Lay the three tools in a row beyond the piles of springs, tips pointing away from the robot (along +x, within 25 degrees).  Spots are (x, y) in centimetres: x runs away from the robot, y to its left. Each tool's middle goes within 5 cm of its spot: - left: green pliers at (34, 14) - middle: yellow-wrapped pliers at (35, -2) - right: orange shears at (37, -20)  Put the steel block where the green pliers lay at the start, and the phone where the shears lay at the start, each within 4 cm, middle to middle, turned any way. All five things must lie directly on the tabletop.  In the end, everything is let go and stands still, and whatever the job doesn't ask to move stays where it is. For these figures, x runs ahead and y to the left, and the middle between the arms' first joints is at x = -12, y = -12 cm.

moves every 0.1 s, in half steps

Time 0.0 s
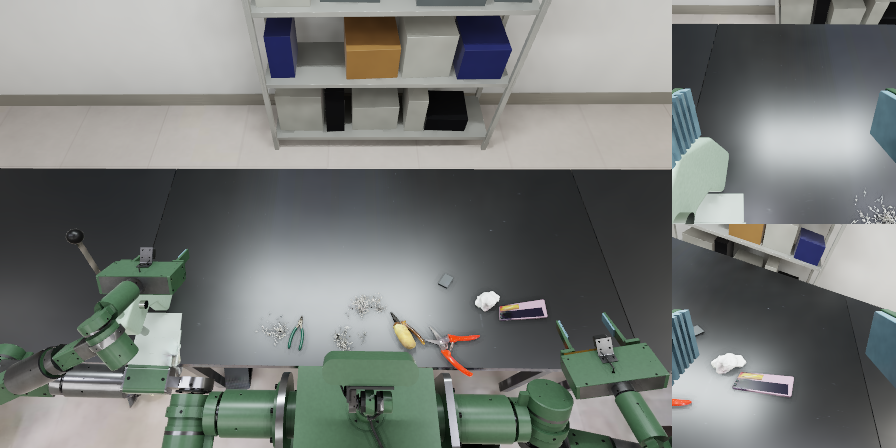C558 R628712318503541591595471509086e697723248 L393710360502562578600499498086e321704282

R486510503496500501500 L513512496498500501500
R470520506494498502500 L525522492496500499500
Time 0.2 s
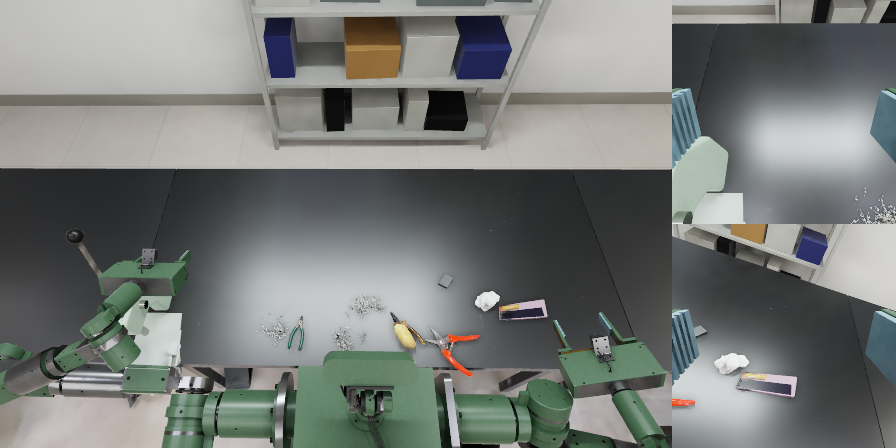C558 R626714319502542591595472510086e697721246 L394712359502563578600500498086e322702282

R446538510487496500500 L545540485489502499500
R429552513479496501500 L562556477483502499500
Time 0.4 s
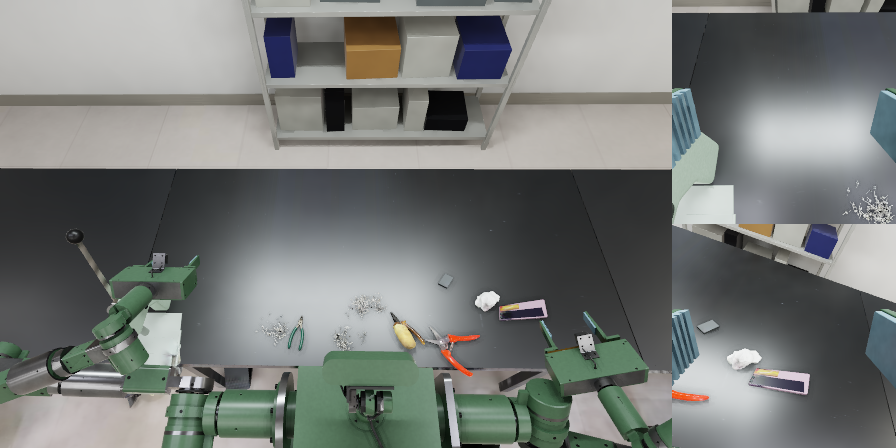C558 R621717320501545589595473513086e695717243 L398715358503565576600499497086e323699282

R413566517469494502500 L575570471475502502492
R403572518463492502500 L585578469471502501492
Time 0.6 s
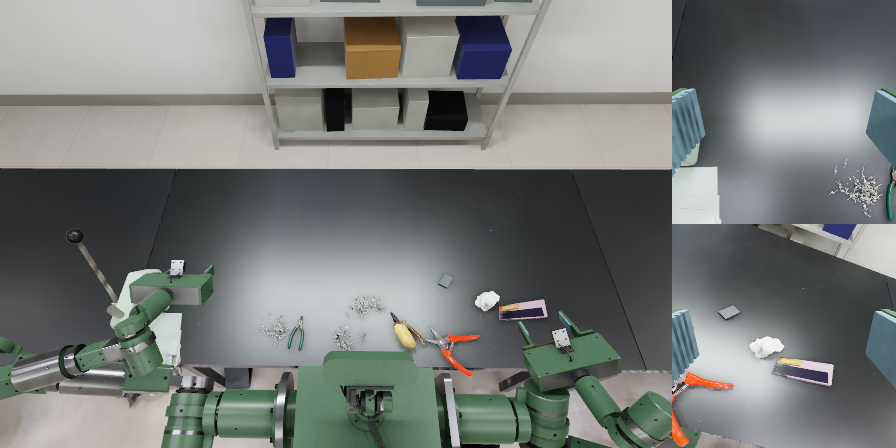C558 R609725322497557582595477520086e687697235 L409725354503573569600499496081e328687283

R403576518458492499500 L590584468467504503491e563390544
R405574517455490498500 L588582466465504503493e576396563
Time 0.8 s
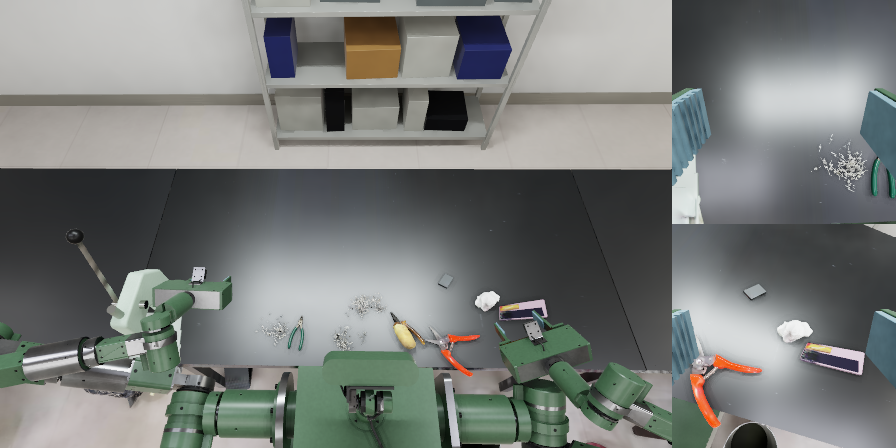C558 R598733324494569572594480527086e677676236 L418734351504581559600500494075e335675288

R405574517454490494500 L588582466463504502491
R405576517451490493500e356322629 L586582467463504504492
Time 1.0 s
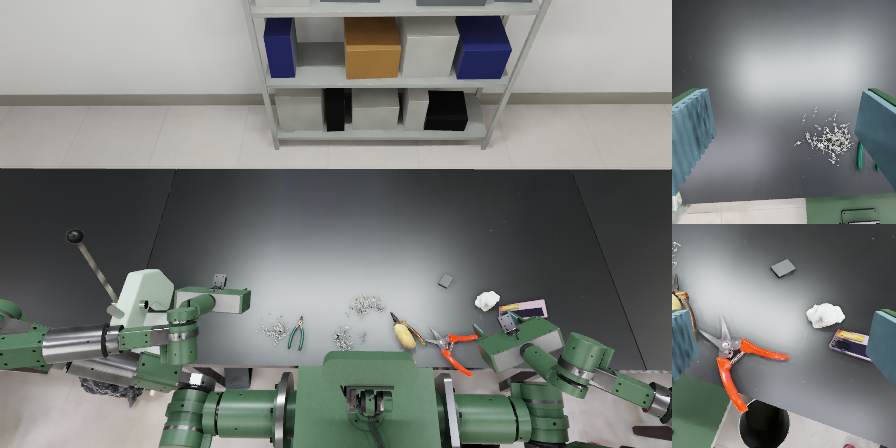C558 R588741326492581559593484534086e663656247 L427743347504588547600500492069e345664295

R404576515451488493500e356360660 L588582466463504504493
R404576515453490493500 L590582466461504505494
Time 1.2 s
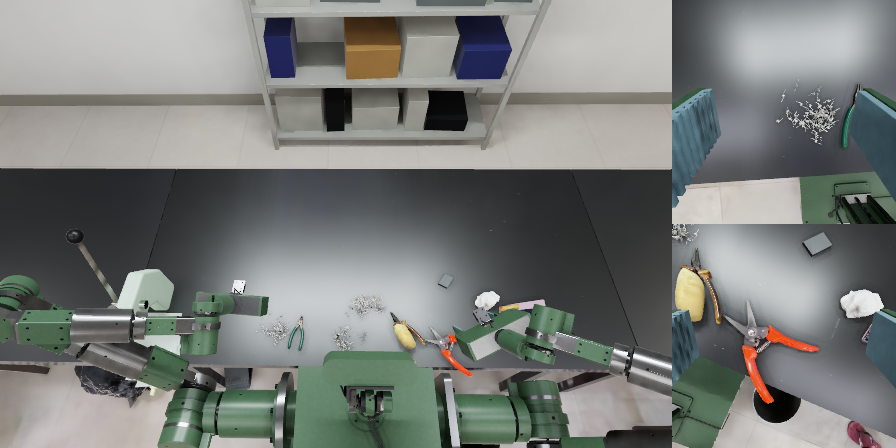C558 R577748328492590543591489540086e648643265 L437752343503594535600500490065e357656305

R401576514454490490500 L590584466463504504500e624464617
R400576517454488490500 L590584466465502503500e625488620
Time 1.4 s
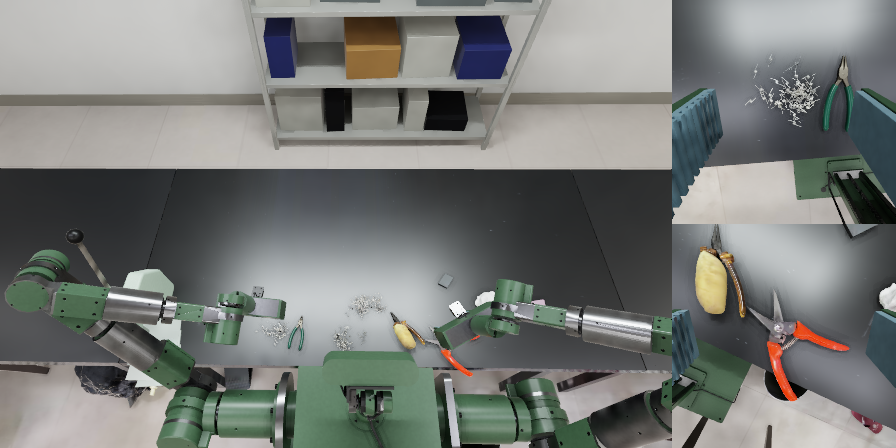C558 R567756331493596528589493545086e634637285 L446761339502597522599500489064e371653317

R400578517461490492500 L586588467468502505500
R405586513463492489500 L583592470472502503500
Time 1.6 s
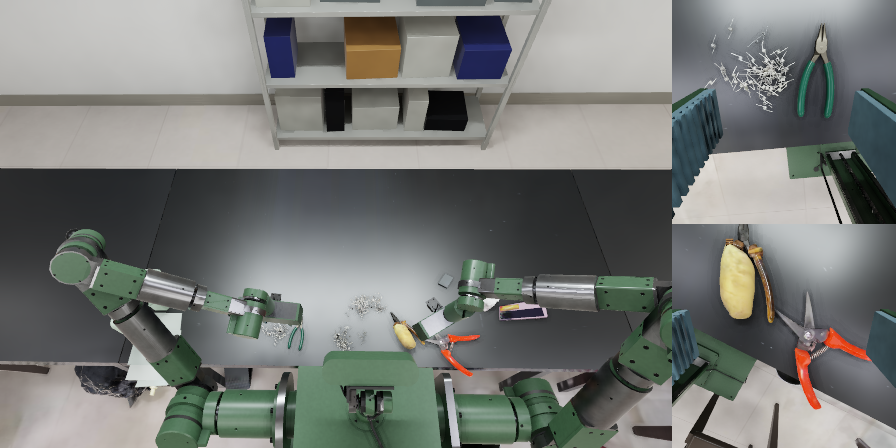C558 R556764333496599514587497549086e621639305 L456770335501599511599500488064e384654329

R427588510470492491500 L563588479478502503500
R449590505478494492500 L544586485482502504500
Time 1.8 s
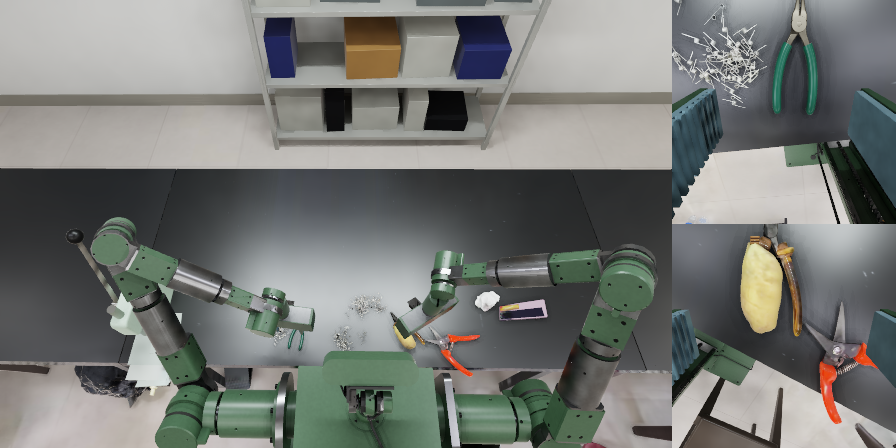C558 R549773334498600504585500552086e610643319 L461779333500600503599500486064e395657337

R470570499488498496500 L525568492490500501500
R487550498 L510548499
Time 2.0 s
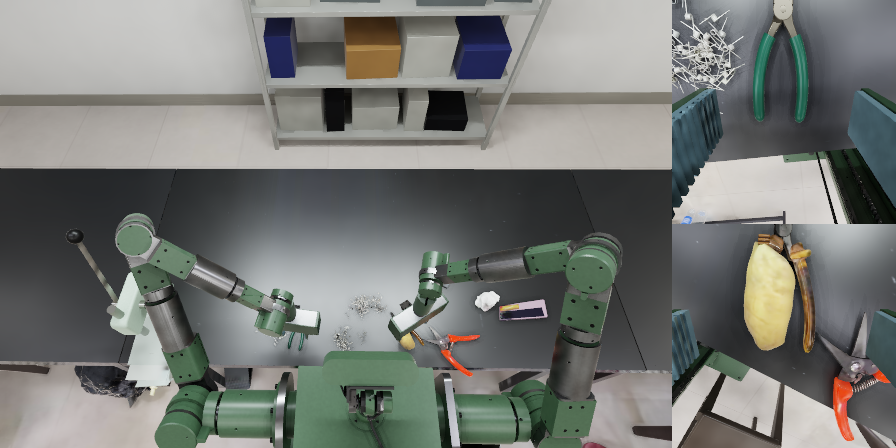C558 R547780334499600500585500552086e604647326 L464786332500600500599500486064e401660342

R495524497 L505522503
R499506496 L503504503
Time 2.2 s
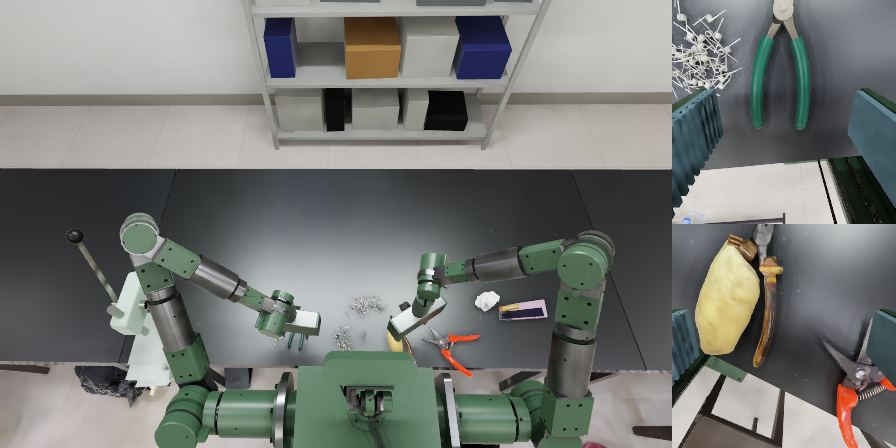C558 R546782334499600500585501552086e602648327 L464787332500600500599500486063e402660343

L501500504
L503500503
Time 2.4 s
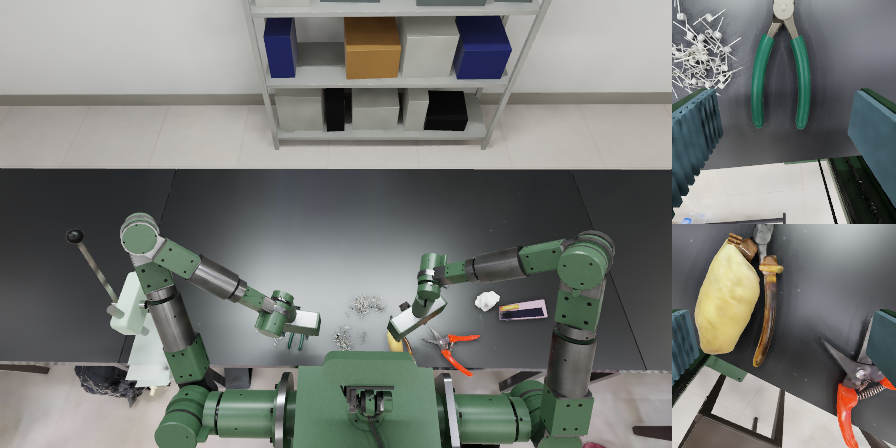C558 R546782334499600500585501552086e602647327 L464788332500600500599500486063e402660343

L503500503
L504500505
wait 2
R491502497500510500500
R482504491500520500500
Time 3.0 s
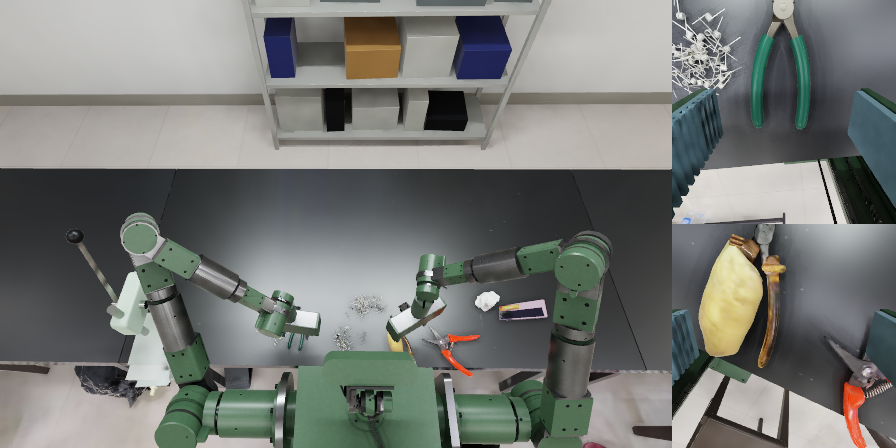C558 R545782333500600500588500548086e600647326 L464788332500600500599500486063e402660343

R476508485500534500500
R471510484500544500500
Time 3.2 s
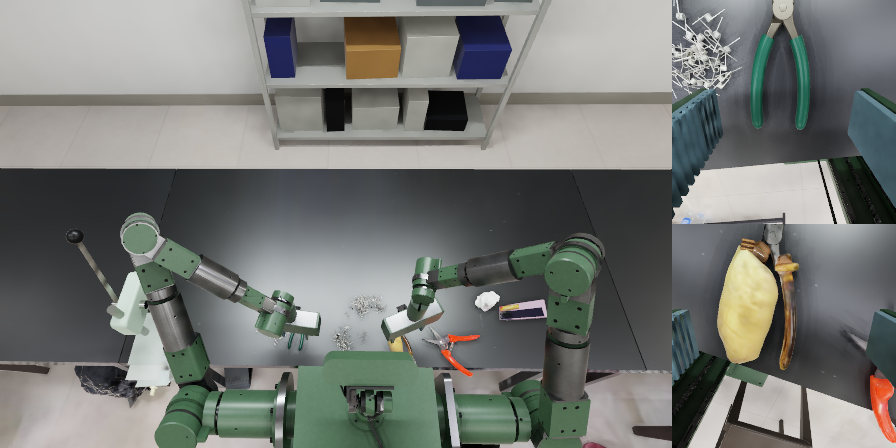C558 R542783331499600500594501534086e595646324 L464788332500600500599500486063e402660343

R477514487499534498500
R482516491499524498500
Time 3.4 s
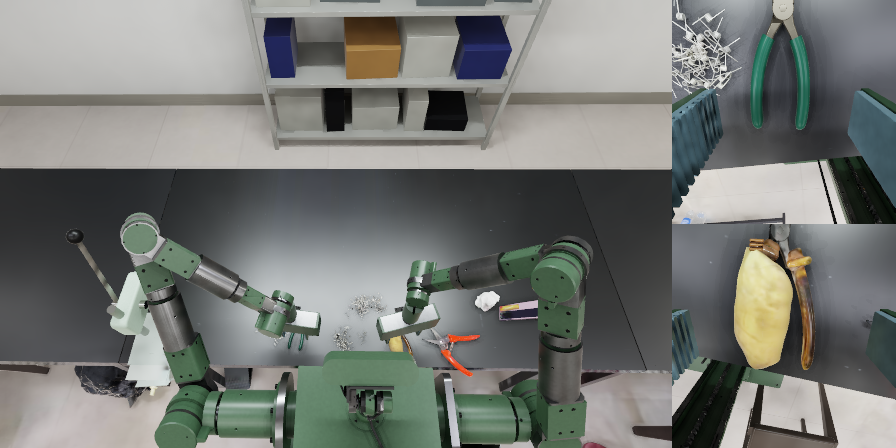C558 R540784330500600500597500525086e591646323 L464788332500600500599500486063e402660343

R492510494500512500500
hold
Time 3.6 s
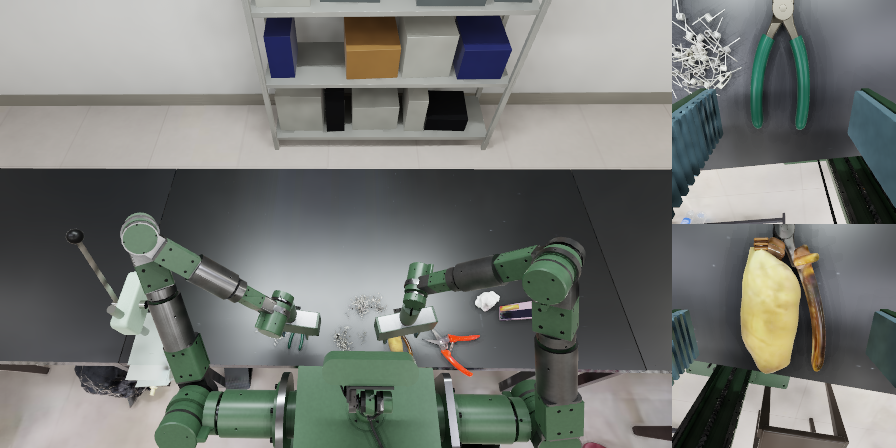C558 R539786330500600500598500519086e588646322 L464788332500600500599500486063e402660343

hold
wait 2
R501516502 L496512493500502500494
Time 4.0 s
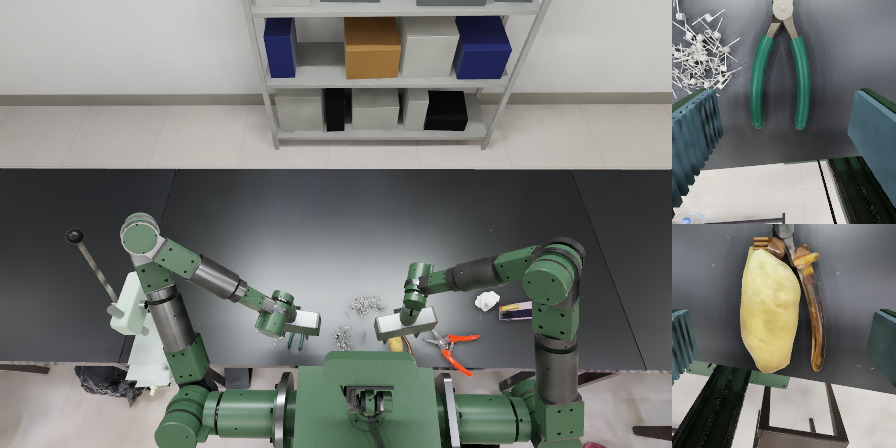C558 R539786330500600500598500519086e587646323 L464788332500600500599500486062e403660343

R501530502500498500500 L492526484500506500494
R500540500 L494534483500508500494
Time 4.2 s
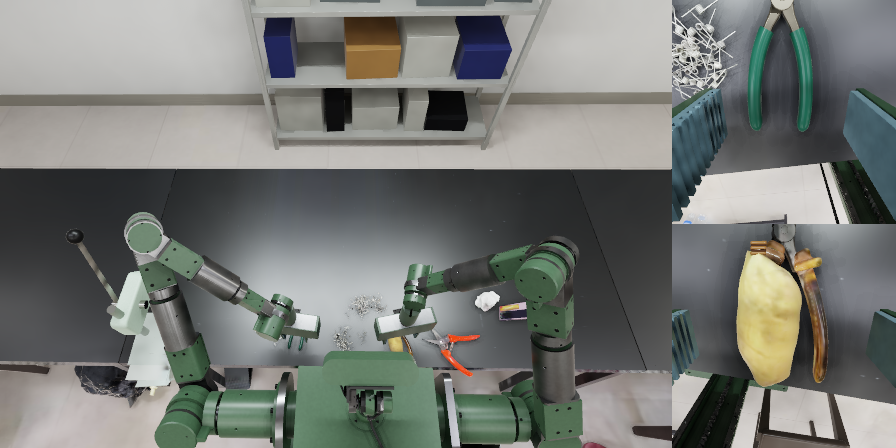C558 R539789330499600500598501520086e585647324 L463791331500600500599500485058e405661344

R500544500 L496540489500508500495
R501540497 L496536495500506500500
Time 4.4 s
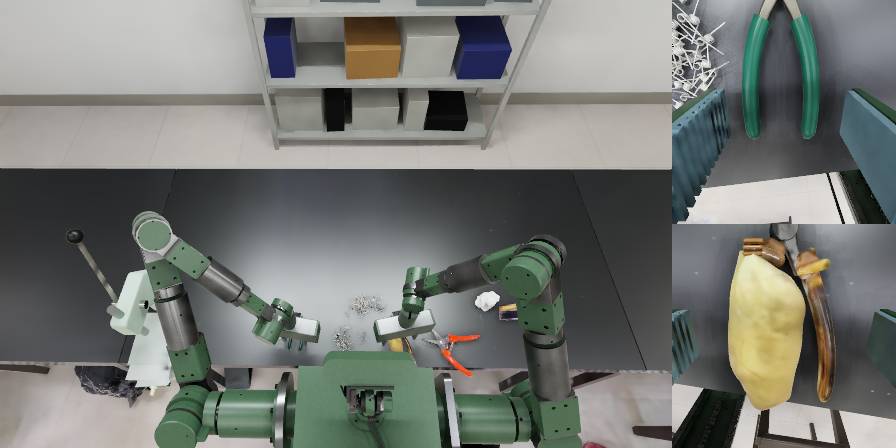C558 R539794330499600500598501520086e582650326 L463795330500600501598500482055e407662346

R501534497e483522525 L497532497
R499524498e493518523 L499524498e510524522
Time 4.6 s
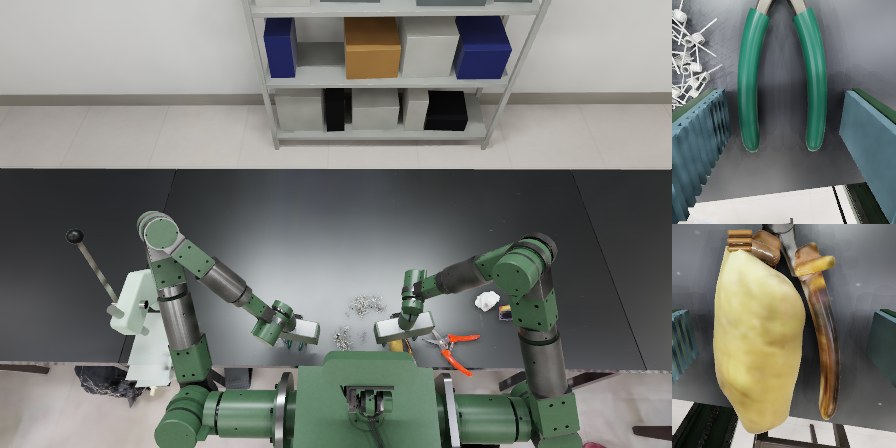C558 R539797330500600500598500519086e580651328 L463798330501600501598500482055e409663347

R499518498 L499518498e503524520
R500508500500500500460 L499508498500502500460
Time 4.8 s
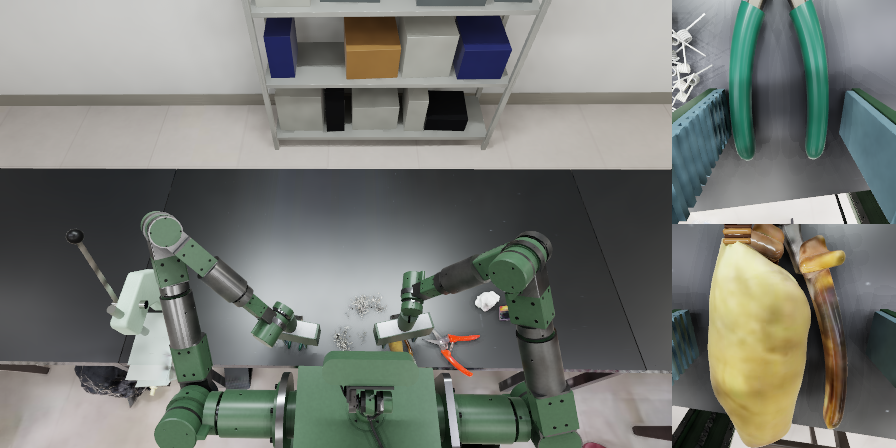C558 R539799330500600500598500520078e579653329 L463800330501600500598499481048e409666350

R500502500500500500460 L500502500500500500460
R500500500500500500460 L500500500500500500461
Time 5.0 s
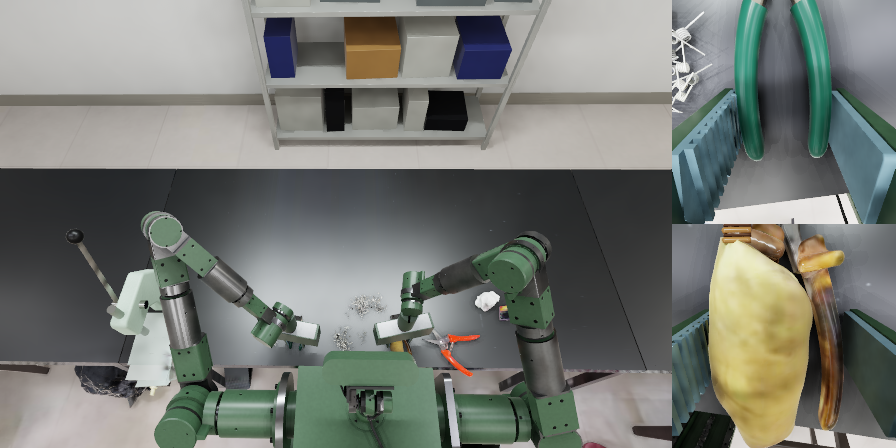C558 R539799330500600500598500520058e579653330 L463800329501600500598499481041e409666350

R500500500500500500460 L500500500500500500461
R500500500500500500460 L500500500500500500461
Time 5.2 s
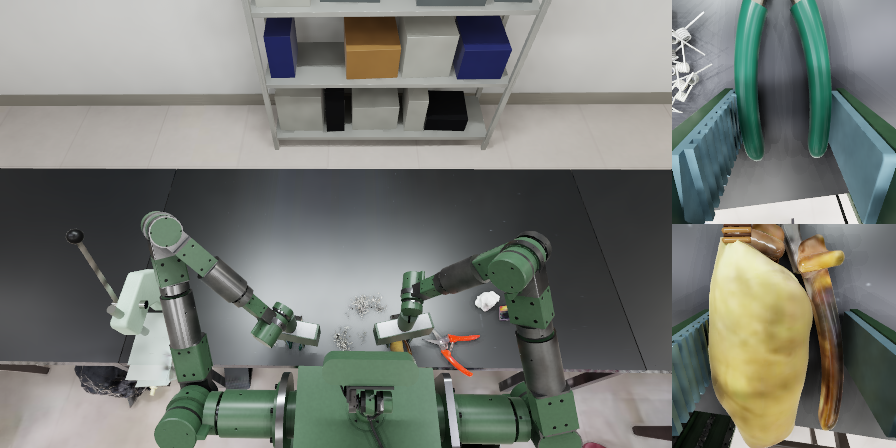C558 R539799330500600500598500520058e579653330 L463800329501600500598499481041e409666350

R500500500500500500460
R500484500 L500486500
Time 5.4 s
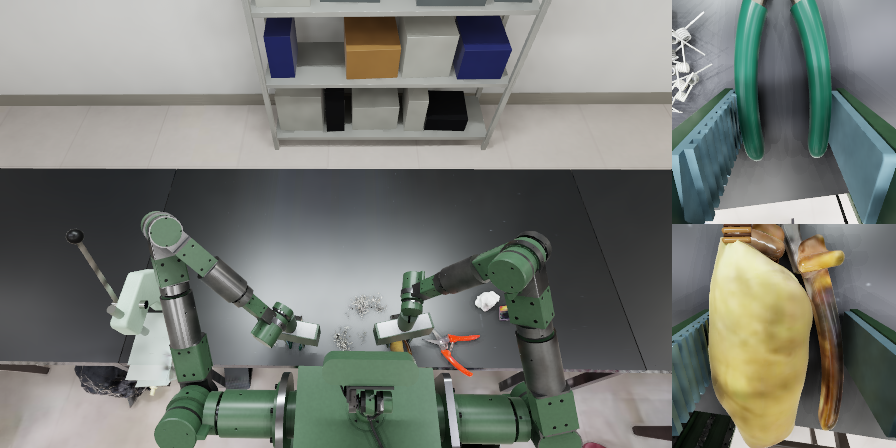C558 R539799330500600500598500520058e579653329 L463800329500600500598500481041e409666349

R500470500 L500470500
R498450501 L500448500
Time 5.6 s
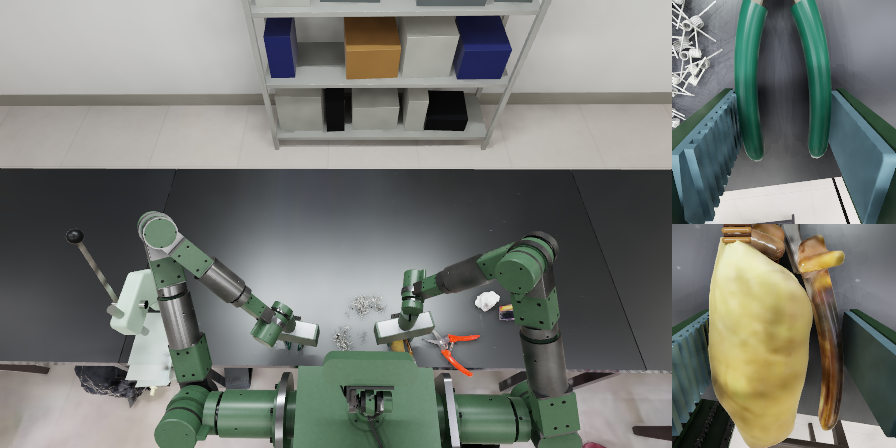C558 R540795330500600500598500520058e583651328 L462796328500600499598500481041e407664348

R500436500 L500436500
R501446502e551482489 L501446502
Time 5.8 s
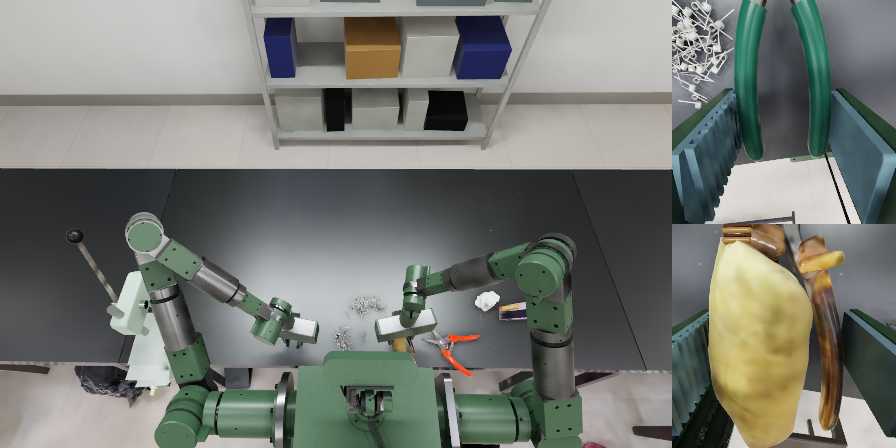C558 R540788330500600500598500520058e588648326 L462790328500600500598500481041e402661344

R499460503e538490494 L501460502e469496489
R498480501 L501480502e483504499
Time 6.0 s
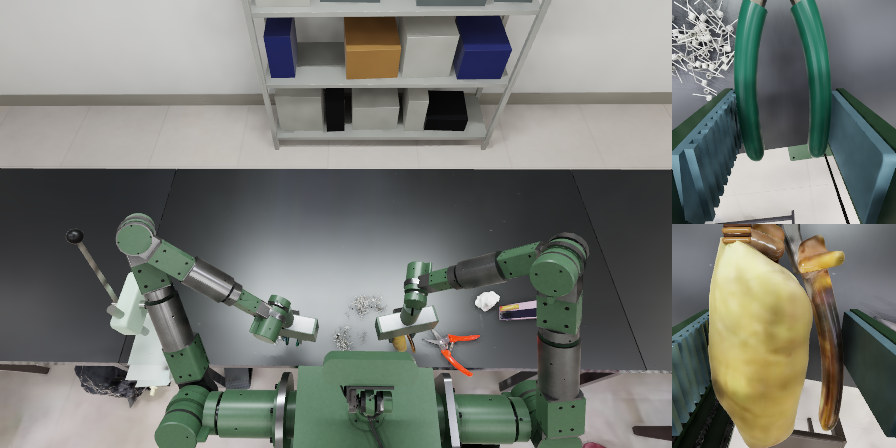C558 R540785330500600500598500520058e591647325 L462786329500600500598500481041e399660343

R500494500 L502496499
L500500500
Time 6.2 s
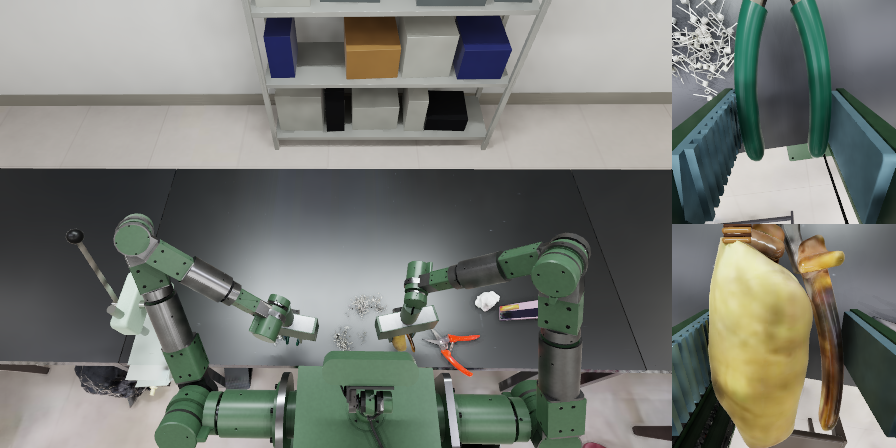C558 R539784330500600500598500520058e592647325 L462785329500600500598500481041e399661343

hold
L495498516
L490498533500498500490
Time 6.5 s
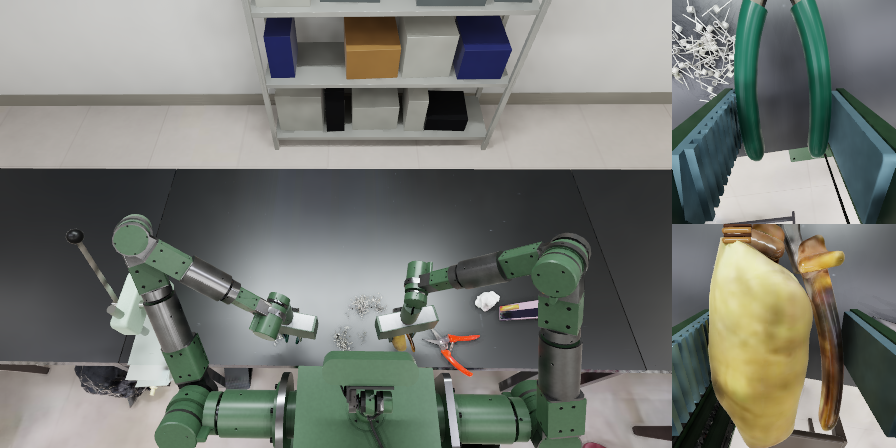C558 R539784330500600500598500520058e592647325 L462785331500600500598500481041e397661343

L478498560500494500490
L470498582500492500490
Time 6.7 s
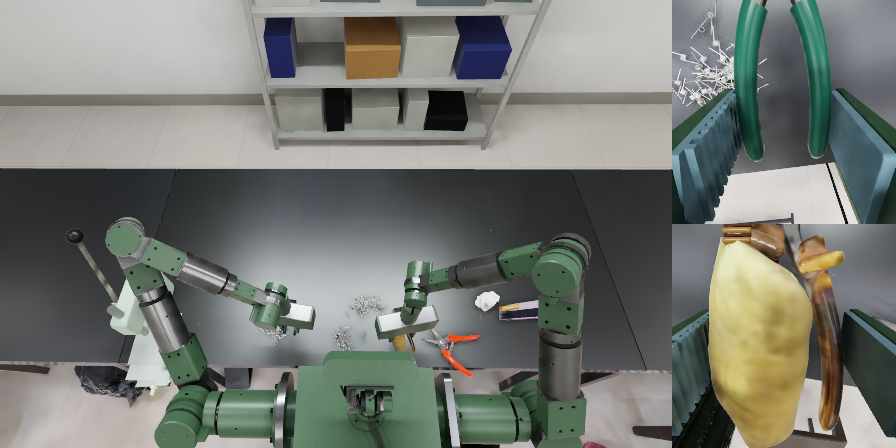C558 R539784330500600500598500520058e592647325 L459785339500600500599500483041e392664344

R487500513 L465496603500488500490
R477498525 L460494615500486500490
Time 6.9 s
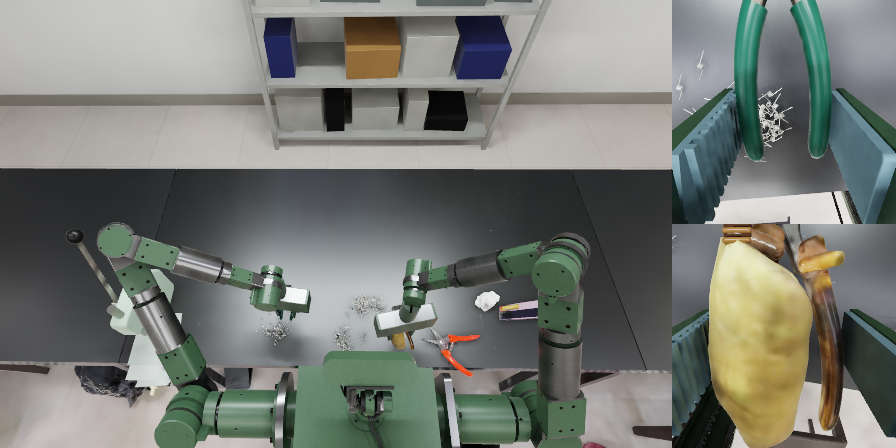C558 R538784332500600500598500520058e591648326 L455784351500600501599500488041e386667345

R465498539 L460494619500484500490
R457500548500504500490 L457496618500484500490
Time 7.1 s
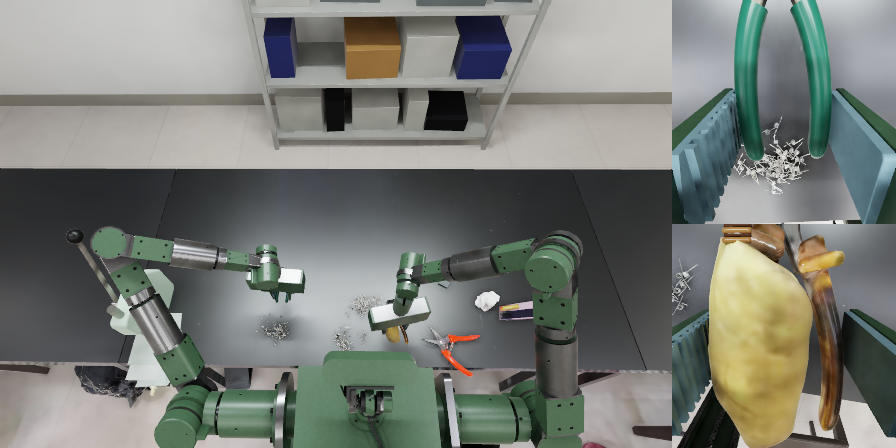C558 R535784336500600500598500520058e590649328 L452784361500600501600500492041e382670345

R454500551 L462518606500486500490e471546520
R455500549500504500490 L466540594498488501490e482552529
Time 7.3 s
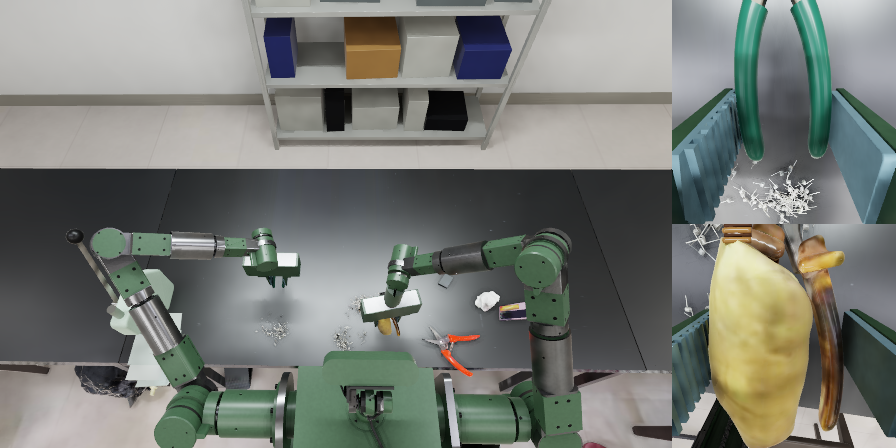C558 R530783341500600501598500518058e588651330 L448785373500600501600500498041e379674347

R455498549 L479554558497492499490
R455500549500504500490e482534534 L492562520
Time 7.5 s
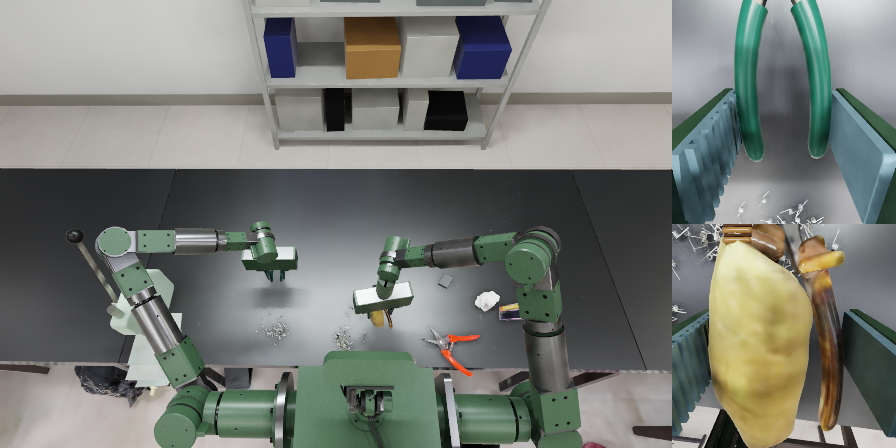C558 R524783348500600501599500516058e584655334 L445792380500600500600500500041e378680351

R454500551e480538536 L497550503
R454500551497504499490 L498536501
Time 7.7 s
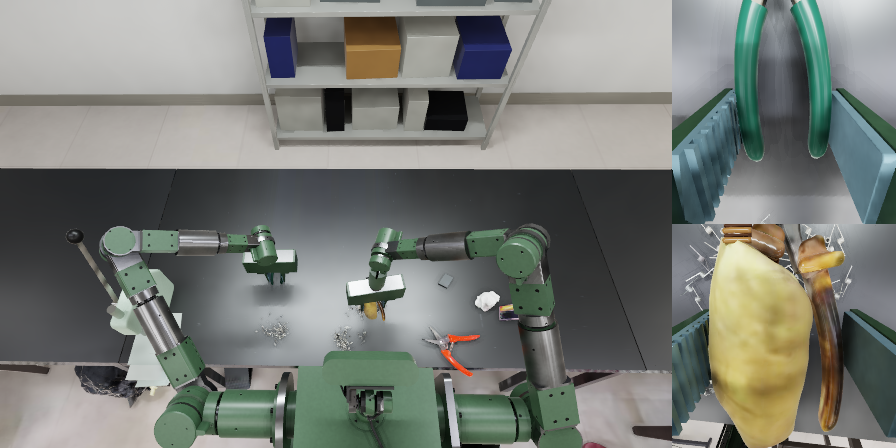C558 R519783354500600501599500514058e582659337 L445797381500600500600500501041e378683352

R454500551497506499490 L500524500
R453500549500506500490 L500516500
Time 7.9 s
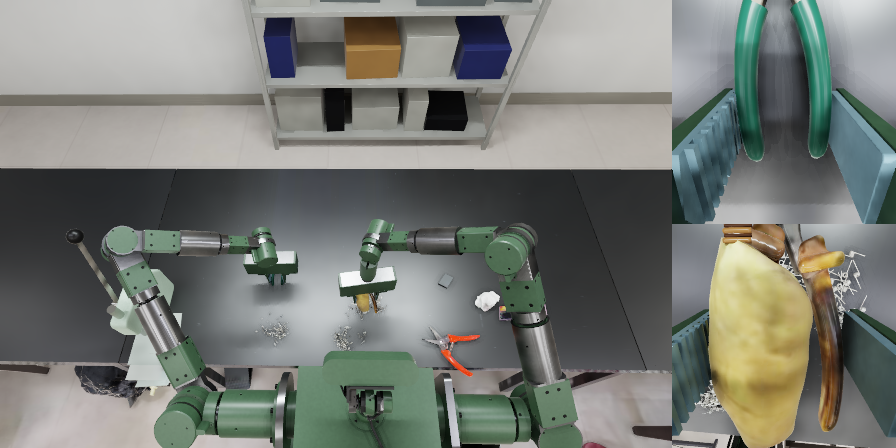C558 R514783360500600500599500512058e579662340 L445799381500600500600500501041e378684353

R455500549 L500508500500500500520
R453500549500504500490e477546531 L500502500500500500520
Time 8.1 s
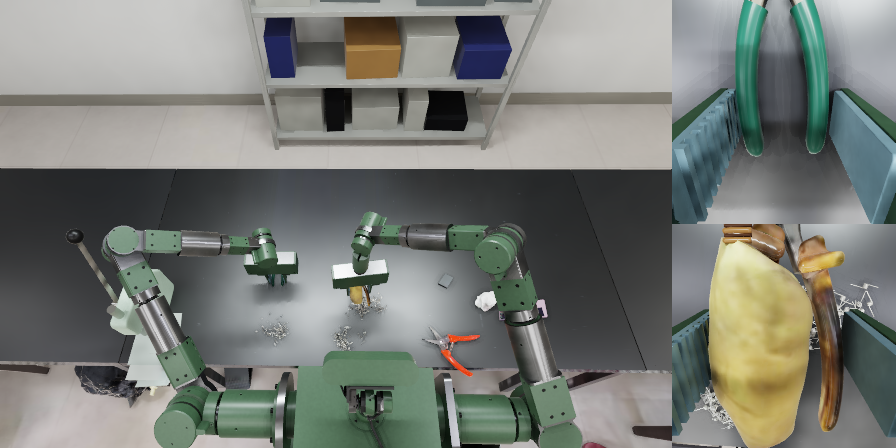C558 R509782365500600501599500511058e576666342 L445799381500600500600500501052e379684354

R453500549500506500490e477550533 L500500500502500499514
R453502549
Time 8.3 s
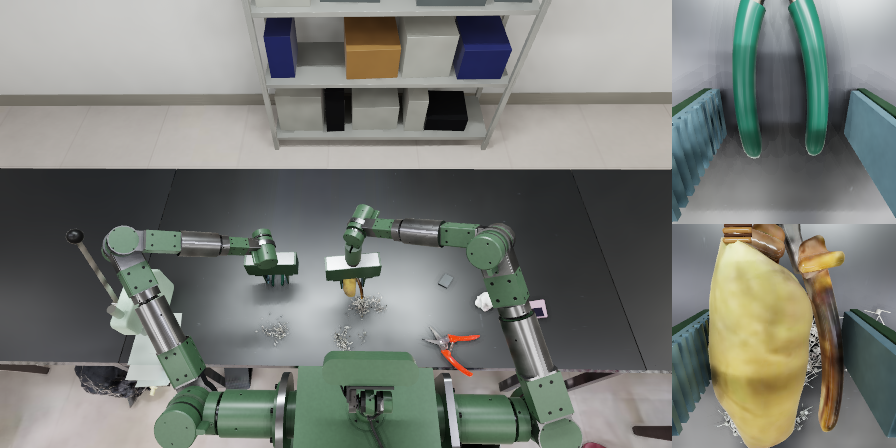C558 R504782371500600501600500509058e573671345 L445800380500600500600500500060e379684353

R453502549500504500490 L500480500
R455500549498506501490 L500460500
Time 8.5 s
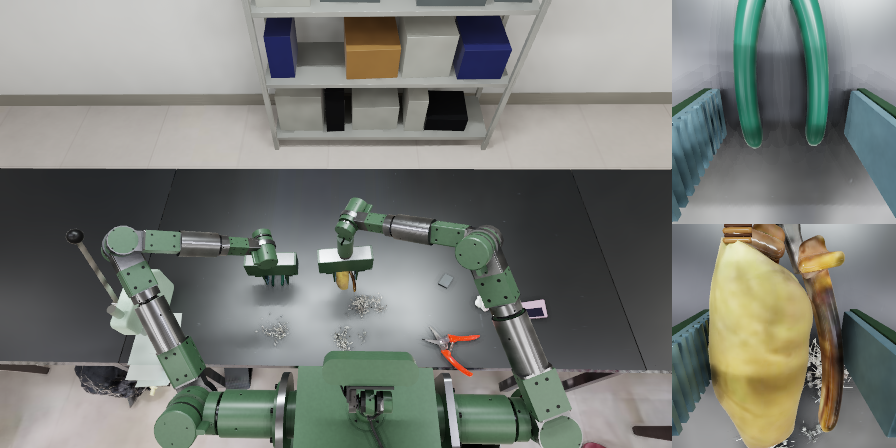C558 R499782377500600501600500507058e569676347 L445798380500600499600500501060e378683353

R453504549e466560524 L491430499500500500504
R455508549500504500490e463566523 L480408496
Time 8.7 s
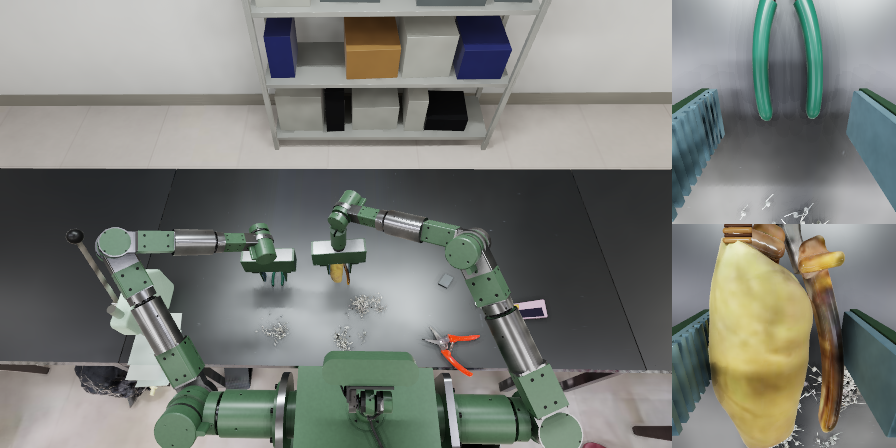C558 R495782383500600500600500506058e565682349 L443790379500600499600500500063e375680349

R459528541 L444406489502498499514
R465546533499502498490 L408414483502498499513
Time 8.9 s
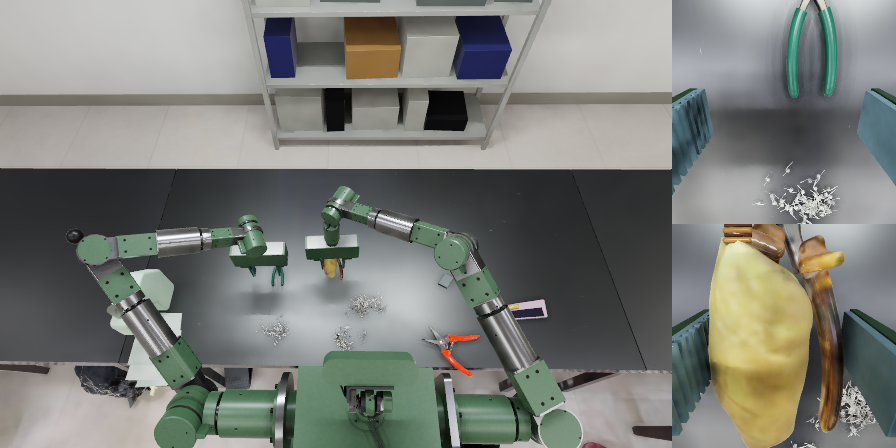C558 R490786387500600501600500504058e561689351 L436779379500600500600500501075e368677342

R478554522 L392420479500500500514
R490558508498502501490e494556519 L392426479502498499510
